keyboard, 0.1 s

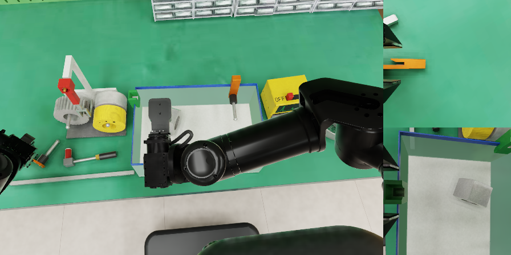R -66 697 222, -3 95 30, 100 1 5, 58. L -519 794 274, -45 86 23, 46 0 89, 43. Camera 862, 0 91 42, 100 0 0

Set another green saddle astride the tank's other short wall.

R> f5 w2
